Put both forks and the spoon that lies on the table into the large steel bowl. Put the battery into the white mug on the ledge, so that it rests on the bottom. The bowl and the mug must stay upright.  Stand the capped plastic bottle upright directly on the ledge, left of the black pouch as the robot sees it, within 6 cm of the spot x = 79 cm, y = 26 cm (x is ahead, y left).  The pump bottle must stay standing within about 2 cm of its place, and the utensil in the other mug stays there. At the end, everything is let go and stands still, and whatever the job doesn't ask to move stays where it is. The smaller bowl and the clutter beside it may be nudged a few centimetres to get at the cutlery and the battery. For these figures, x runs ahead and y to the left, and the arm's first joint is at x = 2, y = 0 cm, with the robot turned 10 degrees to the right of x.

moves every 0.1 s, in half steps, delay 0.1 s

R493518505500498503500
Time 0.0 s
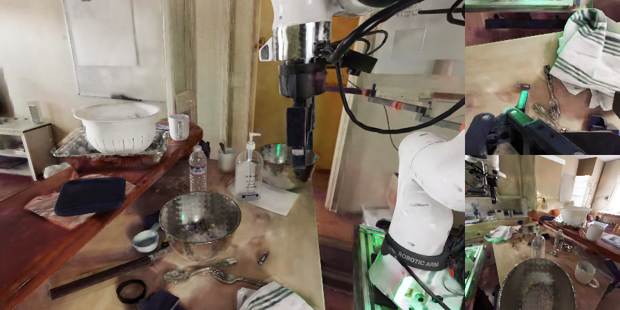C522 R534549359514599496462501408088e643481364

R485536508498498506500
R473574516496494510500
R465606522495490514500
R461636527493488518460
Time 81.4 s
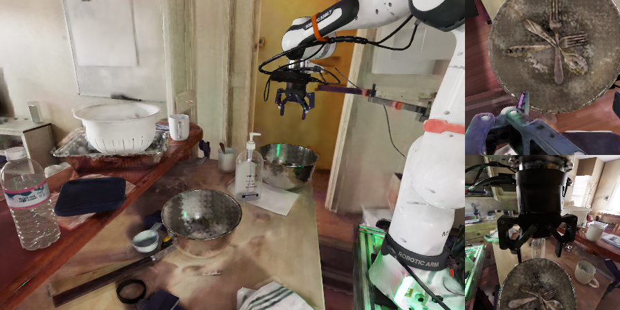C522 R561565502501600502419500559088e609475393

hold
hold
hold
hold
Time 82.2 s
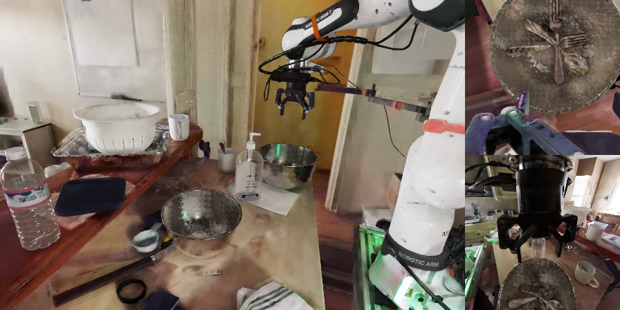C522 R561565502501600502419500559088e609475393

hold
hold
hold
hold
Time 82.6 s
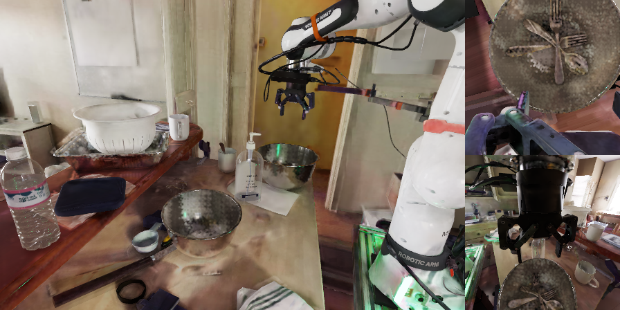C522 R561565502501600502419500559088e609475394

done
